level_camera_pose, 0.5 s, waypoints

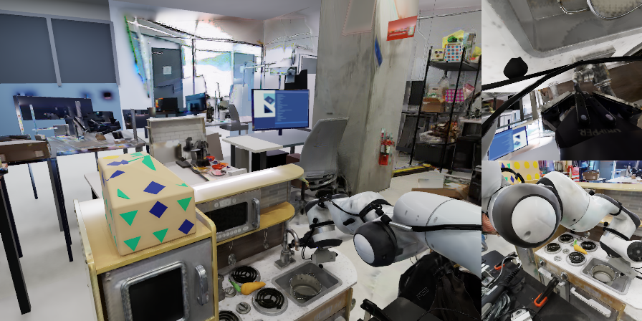R 233 732 1145, -57 61 56, -81 -27 -53, 0. Camera 864, 0 27 96, 100 0 0
R558683536443561556419473447000

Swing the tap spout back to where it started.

R563678533440561552423476440000
